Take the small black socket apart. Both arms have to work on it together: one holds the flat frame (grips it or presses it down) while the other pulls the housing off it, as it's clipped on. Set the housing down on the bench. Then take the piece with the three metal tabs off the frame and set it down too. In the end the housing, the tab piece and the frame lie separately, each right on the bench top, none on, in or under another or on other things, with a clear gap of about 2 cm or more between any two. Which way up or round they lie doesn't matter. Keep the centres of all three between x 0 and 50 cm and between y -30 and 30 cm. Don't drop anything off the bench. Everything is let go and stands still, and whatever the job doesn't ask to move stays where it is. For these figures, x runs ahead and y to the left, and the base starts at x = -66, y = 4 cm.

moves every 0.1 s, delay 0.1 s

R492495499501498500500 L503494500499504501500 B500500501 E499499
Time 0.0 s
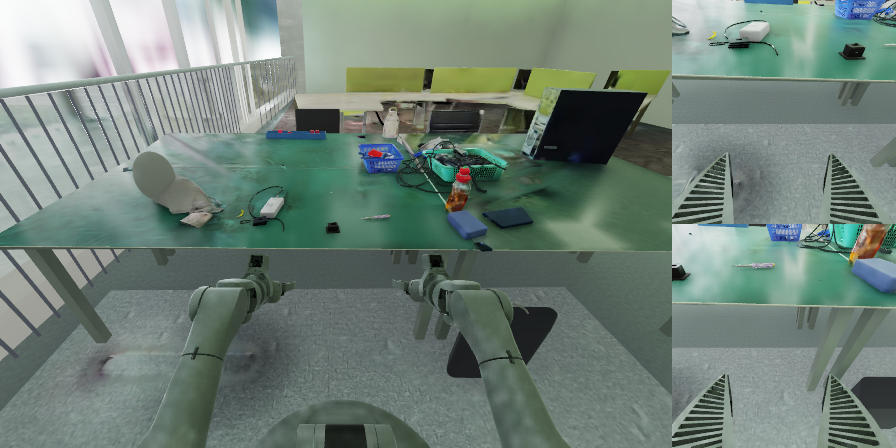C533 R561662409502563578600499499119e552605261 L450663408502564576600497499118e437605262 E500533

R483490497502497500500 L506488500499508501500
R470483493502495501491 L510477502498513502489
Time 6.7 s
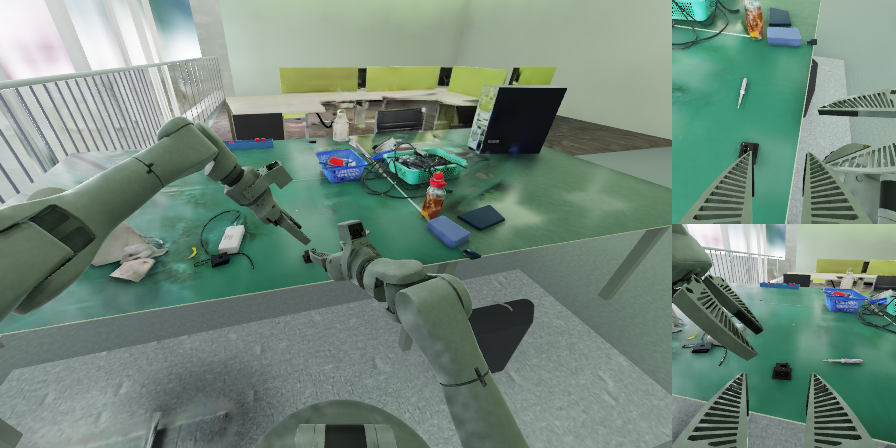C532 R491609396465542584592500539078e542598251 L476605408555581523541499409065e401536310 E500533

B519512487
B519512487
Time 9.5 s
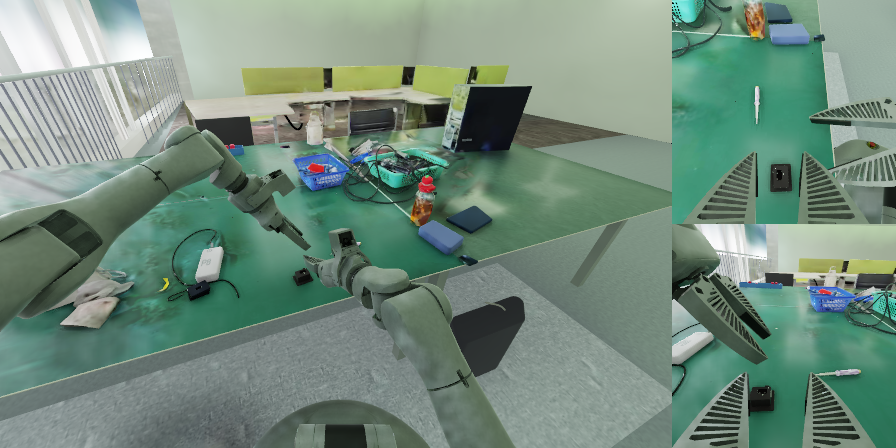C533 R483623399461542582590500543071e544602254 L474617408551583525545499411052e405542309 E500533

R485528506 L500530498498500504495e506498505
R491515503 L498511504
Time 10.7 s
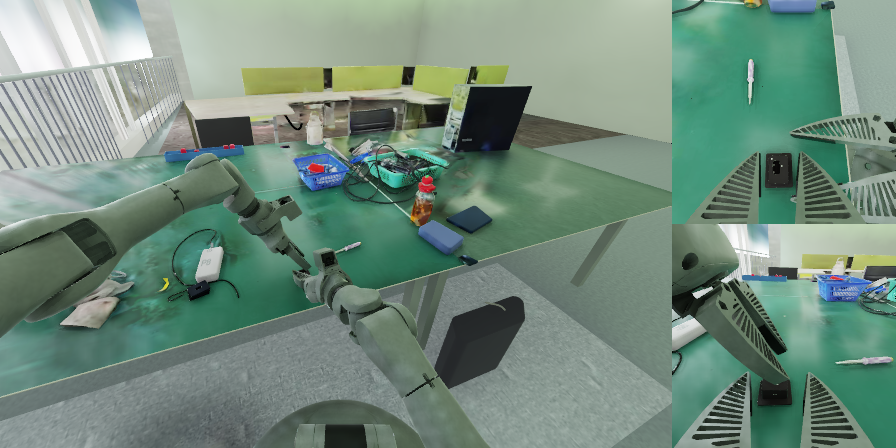C533 R474637402460542581590500544069e541601255 L474633408545586523545500411047e408543311 E500533

R498505501 L500507500
R499504501 L501506499499500501500
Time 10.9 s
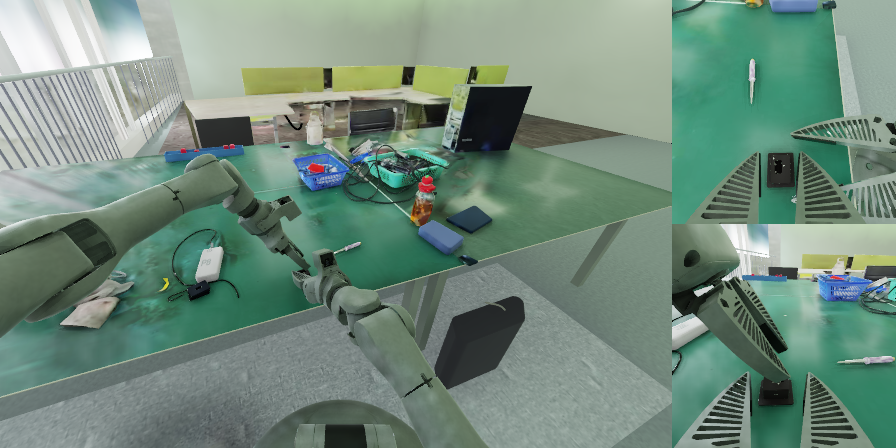C533 R474638402460542581590500544069e541601255 L474634408545586523546500411047e408543311 E500533

R500502501 L501505499
hold
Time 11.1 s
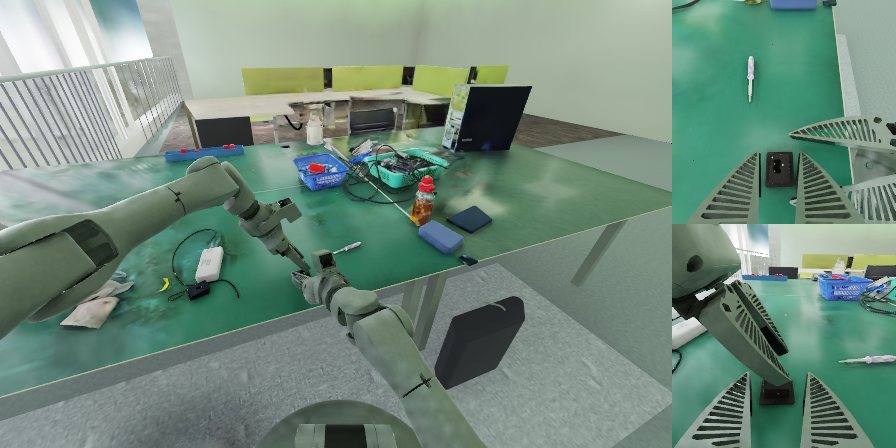C533 R473638402460542581590500544069e540600255 L474635408545586522545499411047e409543311 E500533

hold
hold
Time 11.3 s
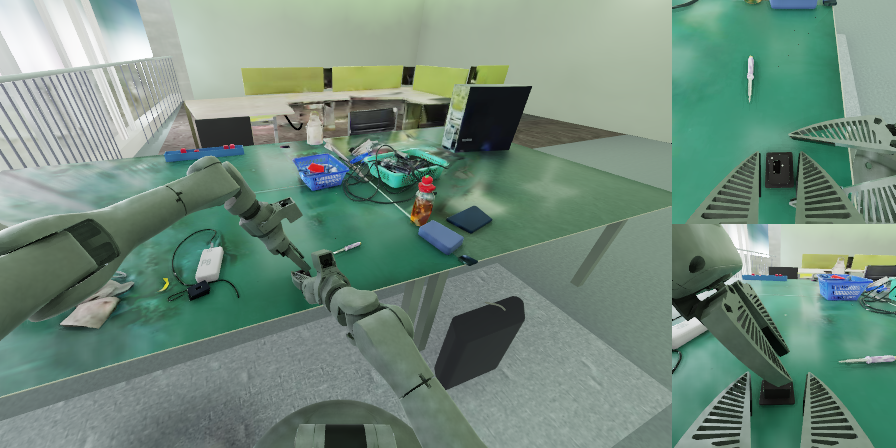C533 R474638402460542581590500544069e540600255 L474635408545586522546499411047e409543312 E500533

hold
hold
hold
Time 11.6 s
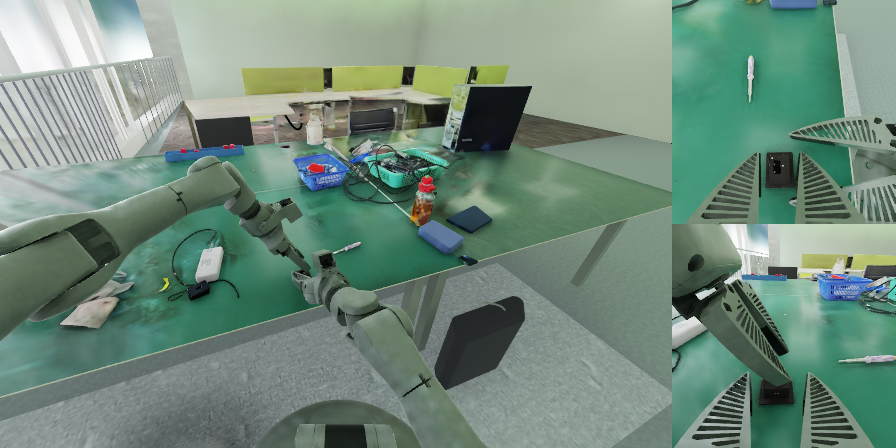C533 R474639402460542581590500544069e540600255 L474635408545587522545500411047e409543312 E500533

hold
R500502501 L500501500
R499504502 L501503500
R499505502500499500500 L501504500
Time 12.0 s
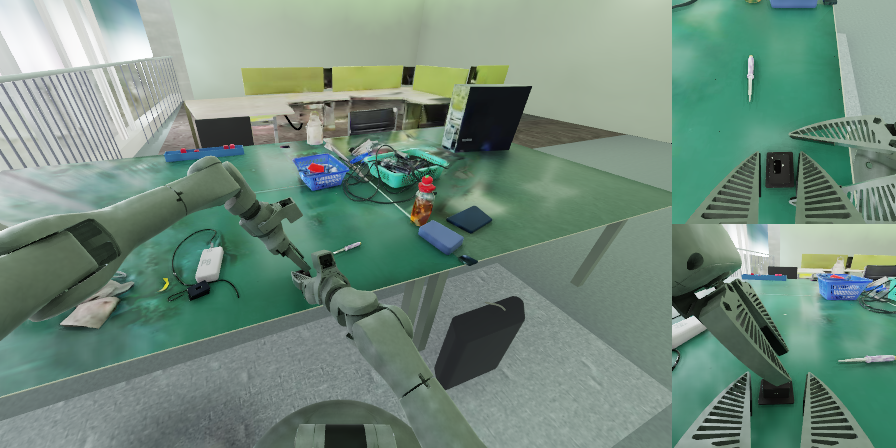C533 R474639403460542581590500544069e540600256 L474635408545587522546499411047e409543312 E500533

R499503502 L500504500
R499504501 L500505500
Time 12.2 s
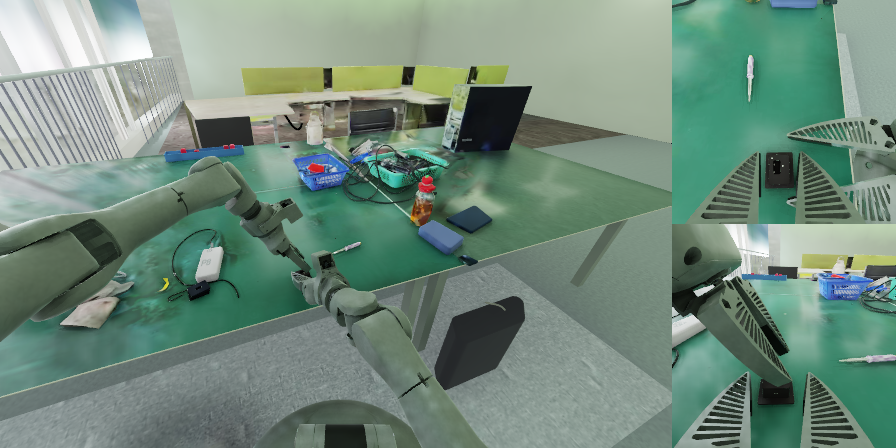C533 R473640403460542581590499544069e540600256 L474636408545587522546499411047e409544312 E500533

R498505501 L500507500
R498505501 L501507500
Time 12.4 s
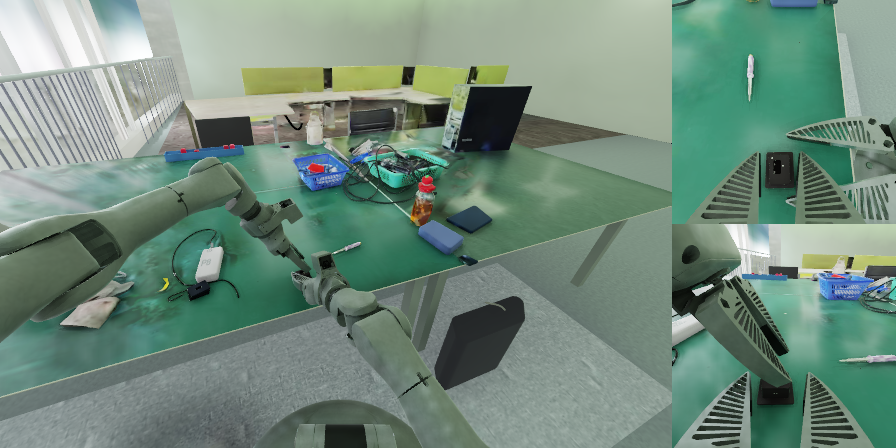C533 R473641404460542581590499544069e540600256 L474636408545587522546499411047e409544312 E500533

R498503500 L501505500
R499503500 L500505500
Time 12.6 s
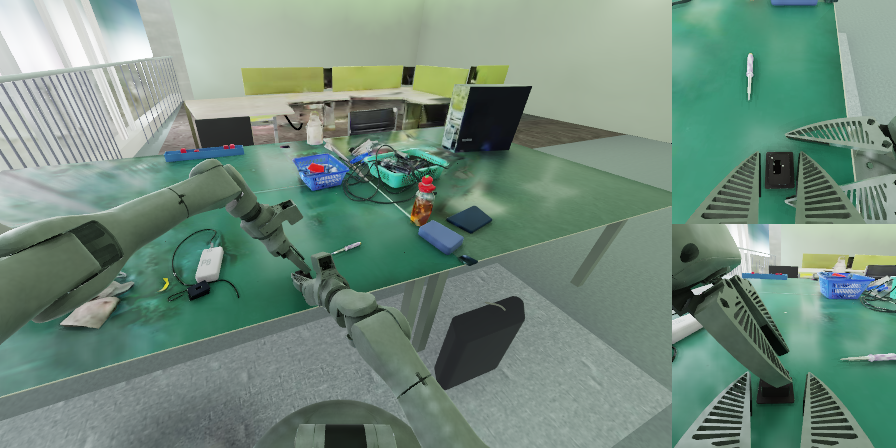C533 R473641404460542581590499544069e540600257 L474637408545587522546499411047e410544312 E500533

R499504500 L500507500
R499505500 L500507500
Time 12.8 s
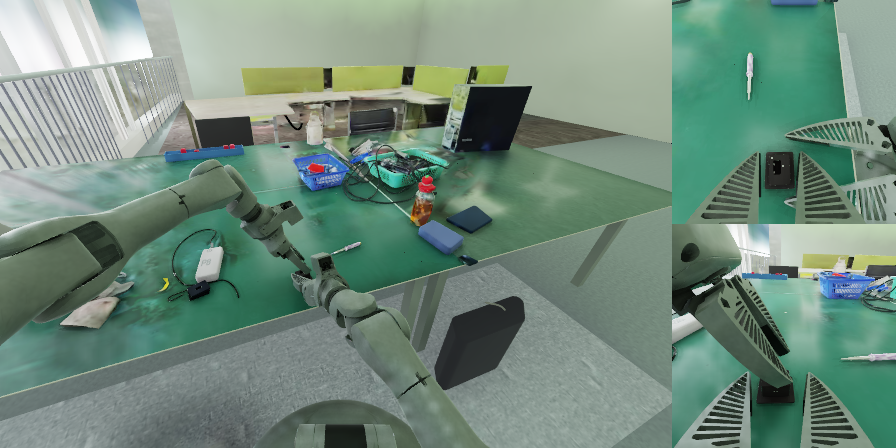C533 R473642404460542581590499544069e540600257 L474638408545587522546499411047e410544312 E500533

R499506500 L501507500
R499506499 L500507500
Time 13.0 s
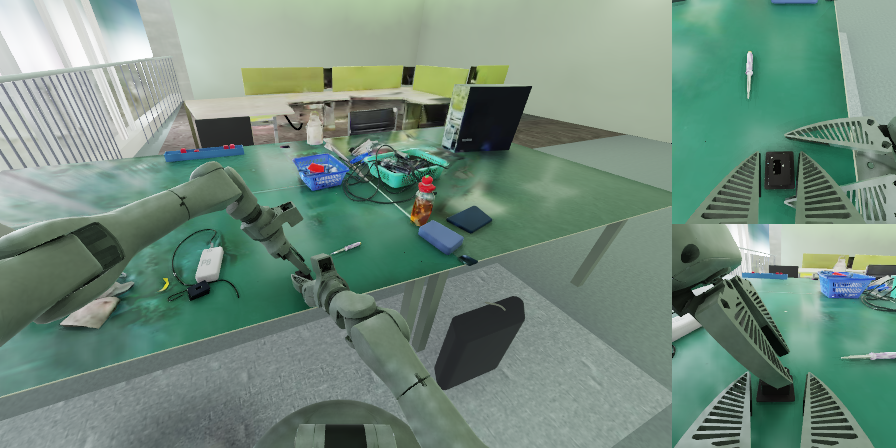C533 R473643404460542581590499544069e540600257 L474639408545587522546499411047e410545312 E500533

R499505499 L500507499
R499505499 L500507499
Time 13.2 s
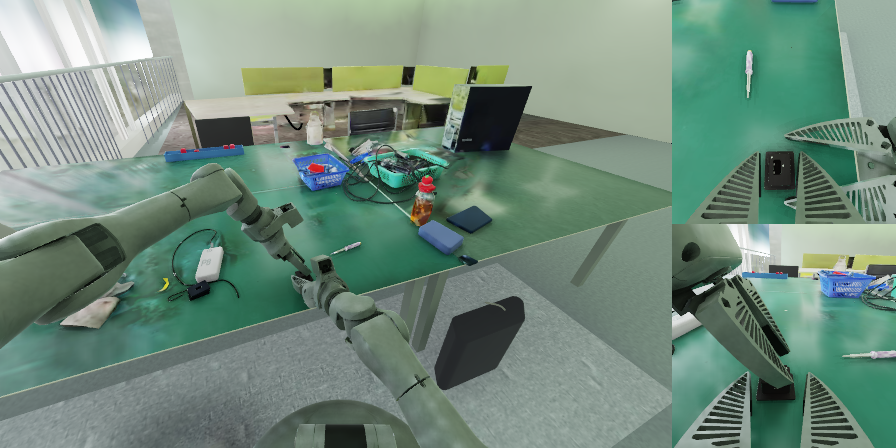C533 R473644404460542581590499544069e540600257 L474640408545587522546499411047e410545312 E500533

R500506499e505501502 L500507500
R500506499e506501502 L500507500
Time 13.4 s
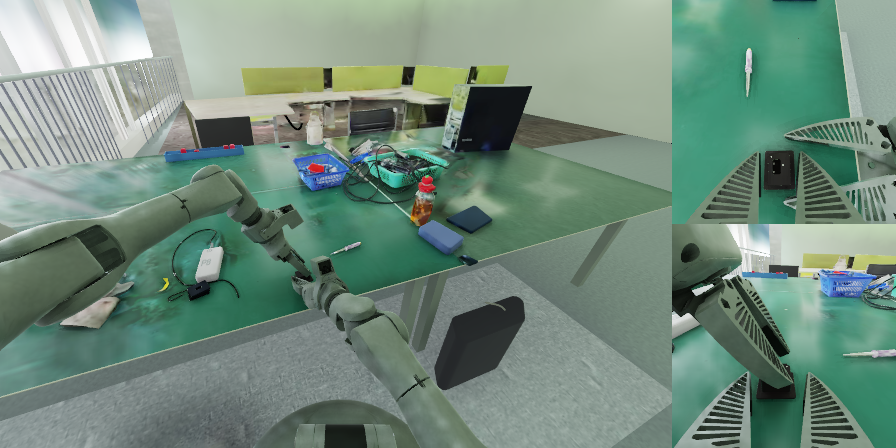C533 R472645404460542581590500544069e541600257 L474641408545587522546499411047e410545312 E500533

R501505500 L501507500
R500504500 L501508500
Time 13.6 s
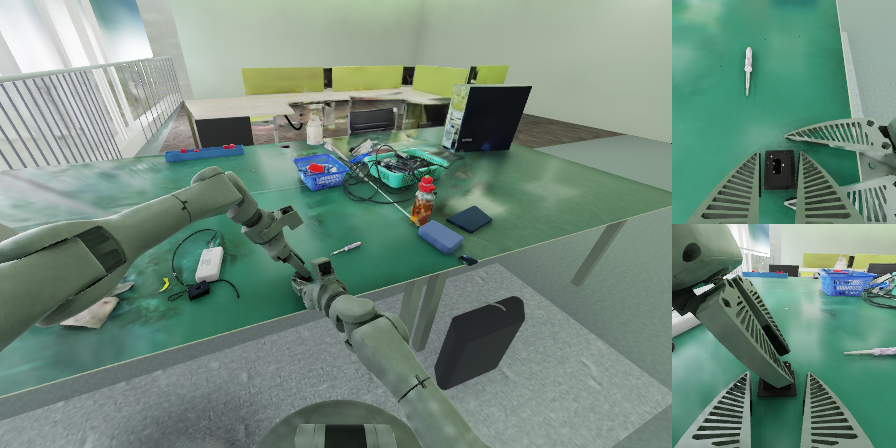C533 R473646404460542581590499544069e542601257 L474641408545587522546499411047e411546312 E500533

R500503500 L500507500
R500503500 L500505499
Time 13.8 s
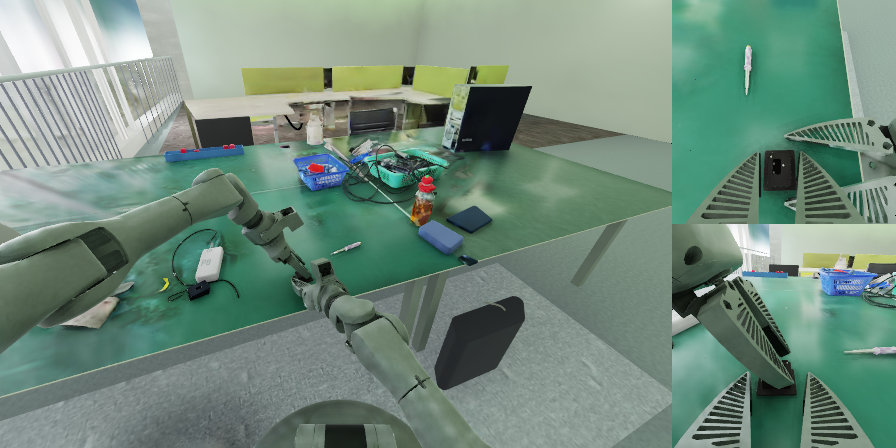C533 R473646404460542581590499544069e542601257 L474642408545587522546499411047e411546312 E500533

R500504500 L500503500
R500504499 L501502500
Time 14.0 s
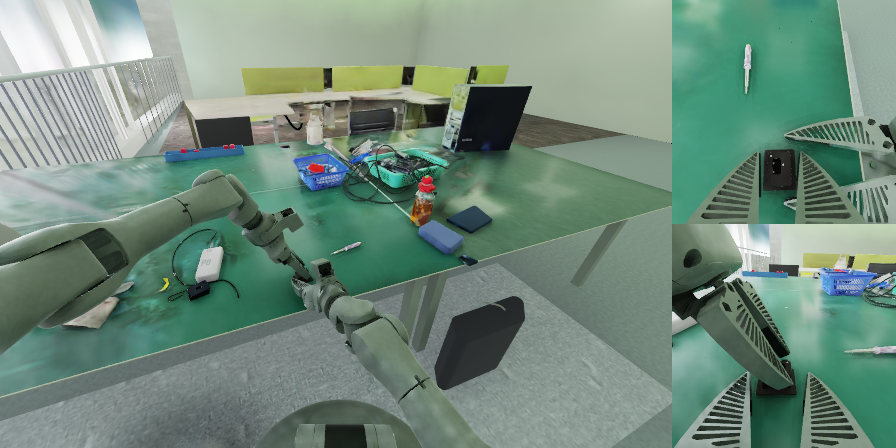C533 R473647404460542581590499544069e542601257 L474643408545587522546499411047e411546312 E500533

R500504499
R500504499
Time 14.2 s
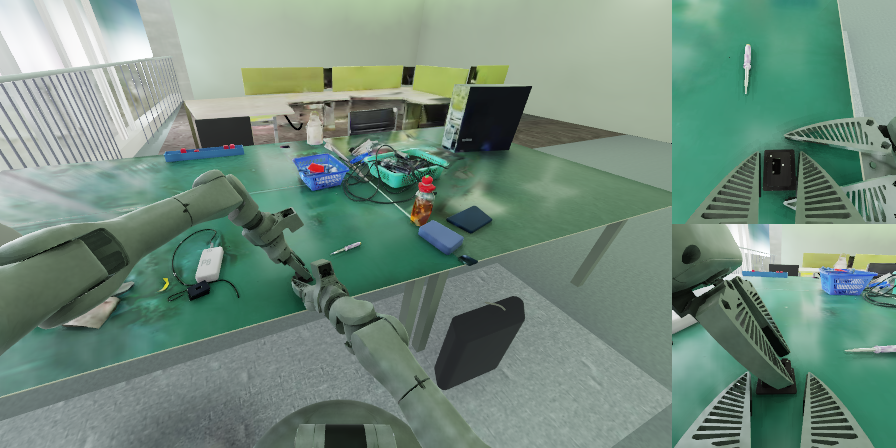C533 R473647404460542581590499544069e542601257 L474643408545587522546499411047e411546312 E500533

R500505499
R500505499
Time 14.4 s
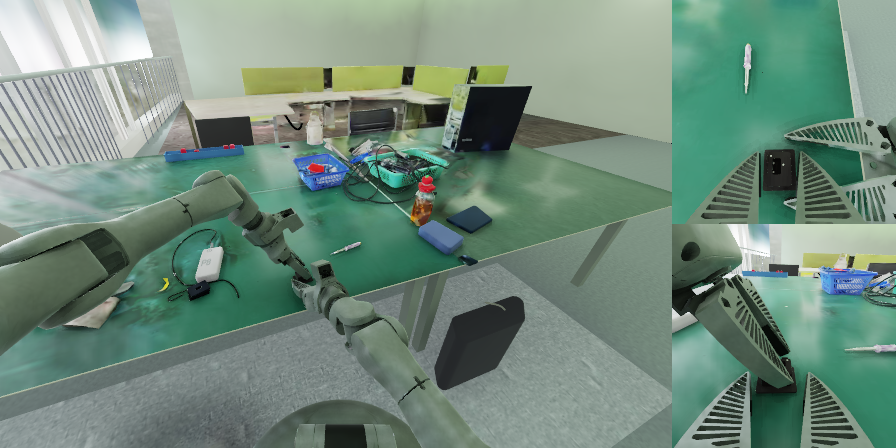C533 R473648404460542581590499544069e542601257 L474643408545587522546499411047e411546312 E500533

R500505499
R500503500
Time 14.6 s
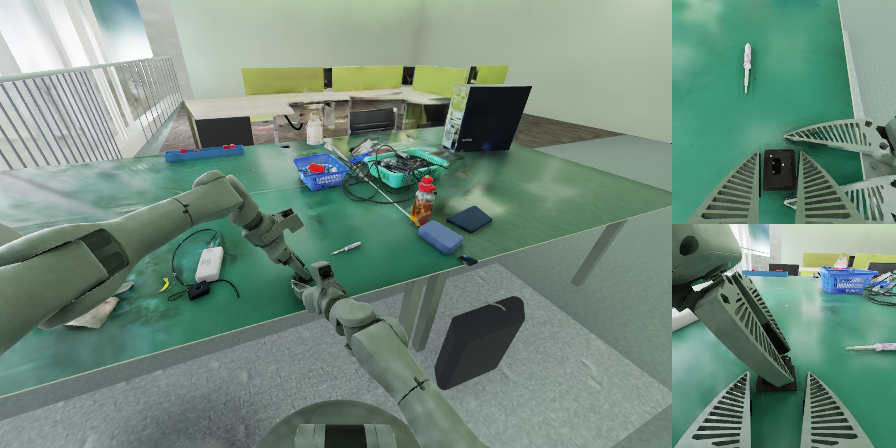C533 R473648404460542581590499544069e542601258 L474643408545587522546499411047e411547312 E500533

R500500500
hold
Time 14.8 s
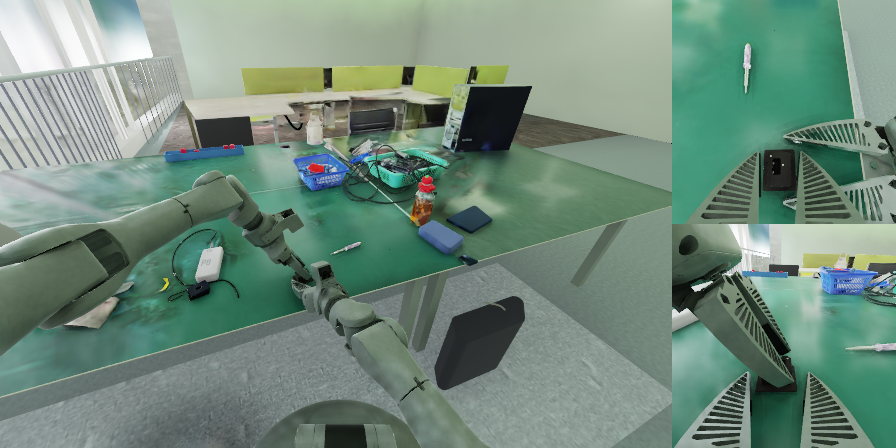C533 R473648404460542581590499544069e542601258 L474643408545587522546499411047e411547312 E500533

hold
hold
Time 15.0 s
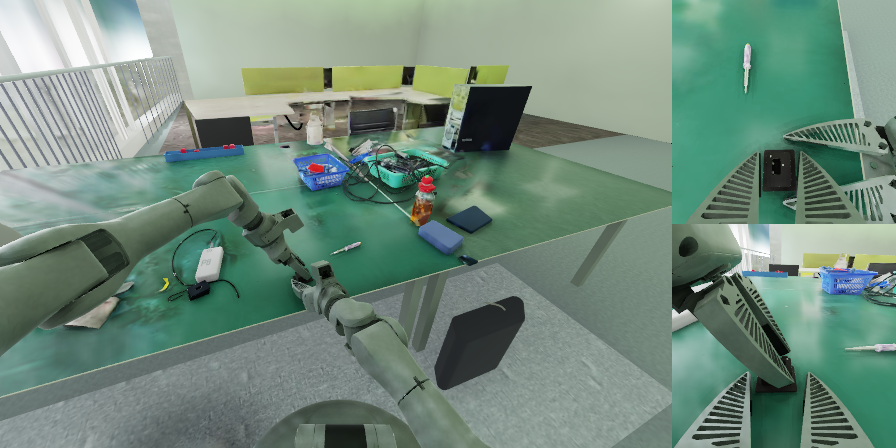C533 R473648404460542581590499544069e542601258 L474643408545587522546500411047e411547312 E500533

hold
hold
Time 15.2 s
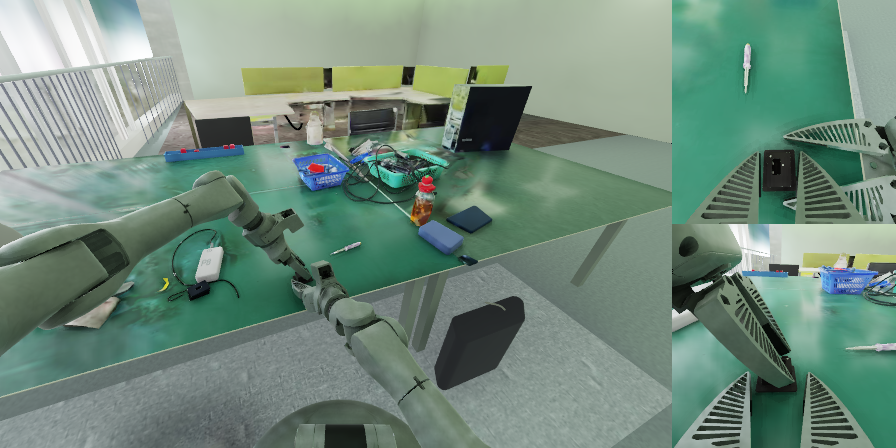C533 R473648404460542581590500544069e542601258 L474643408545587522546500411047e411547312 E500533

hold
hold
R500501500501500500471 L500502500
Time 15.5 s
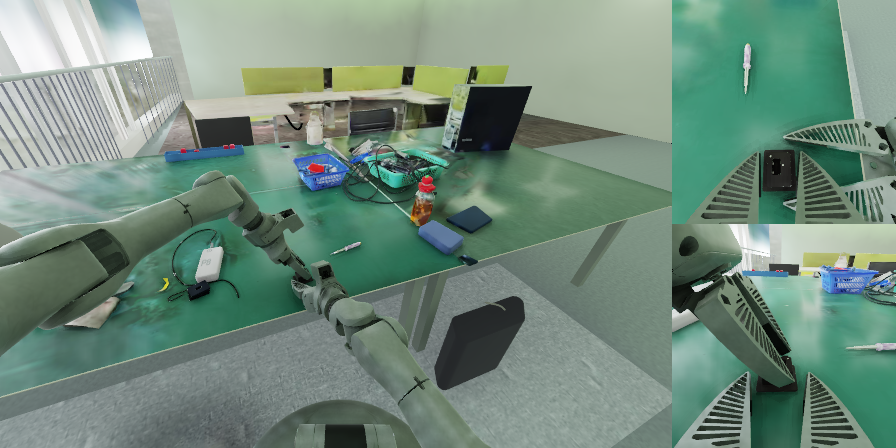C533 R473648404460542581590500545069e542601258 L474643408545587522546500411047e411547312 E500533

R500501499500500500471 L500504500
R499501498500500500488 L499504500
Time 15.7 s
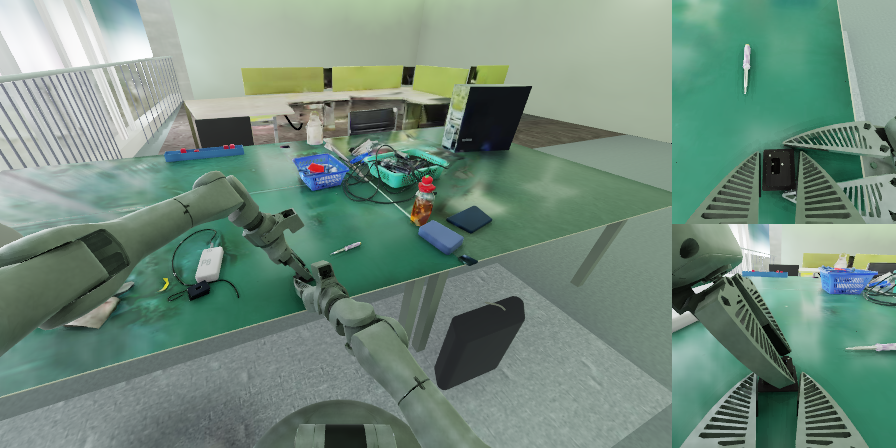C533 R473648404460542581590500544049e542601258 L475643408545587522545500411047e411547312 E500533

R499501498500500500494 L498503500499500500475
R499501499500500500494 L498502500499500500475
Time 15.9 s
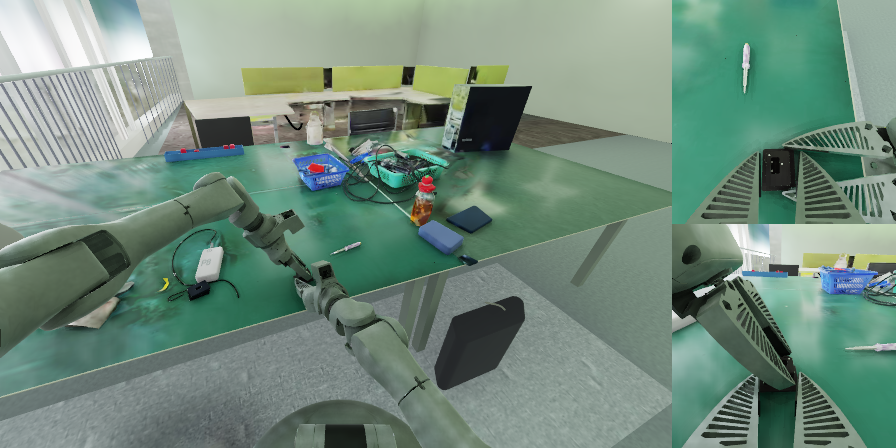C533 R473648404460542581590500544047e542601258 L474645408545587522545499411033e411547312 E500533

R499501499500500500494 L499499500500500499489
R499501499500500500504 L500499500500500500493
